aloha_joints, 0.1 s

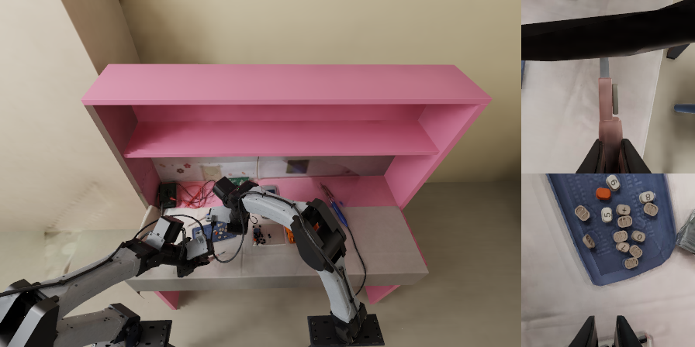R joints 46 121 97 -54 -1 -40, 314 18 70, 12 15 -98, 99 -8 11, 13. L joints -29 69 30 -21 28 38, 195 113 76, 16 -62 -77, -96 -26 1, 11. Camera -127 -44 873, 65 -3 -76, -3 -100 2
[-0.505, 1.209, 0.527, -0.368, 0.481, 0.669, 0.12, 0.798, 2.119, 1.691, -0.944, -0.019, -0.704, 0.14]

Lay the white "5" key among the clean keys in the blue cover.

[-0.581, 1.367, 0.619, -0.368, 0.381, 0.632, 0.00, 0.721, 1.945, 1.524, -0.920, -0.097, -0.800, 0.12]
